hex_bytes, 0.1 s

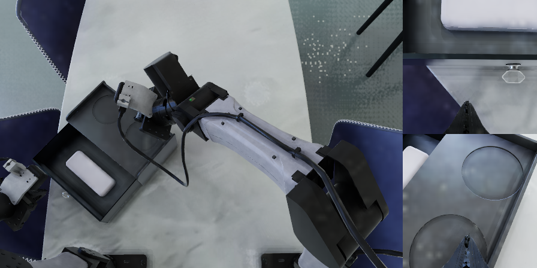R -138 602 263, -67 73 15, 20 -2 98, 0. L -372 677 103, 31 87 38, 78 0 -62, 0. Camera 725, 1 94 35, 100 -1 0

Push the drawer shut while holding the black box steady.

800800800805809800FFF800800800800800800FFF
